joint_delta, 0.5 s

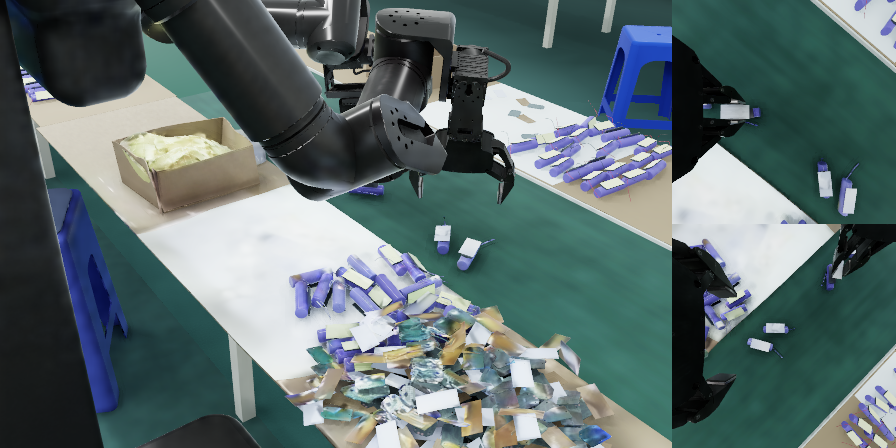R joints -28 -17 44 -90 55 86 87, 465 -168 106, 11 11 -99, 71 -70 0, 107. L joints -42 11 -55 -69 -7 79 -46, 500 105 46, 9 -10 -99, -78 -63 0, 22. Camera -246 -875 655, 49 71 -51, 82 -57 0

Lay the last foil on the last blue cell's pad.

R500500500500500500500499 L519462559539495514551493
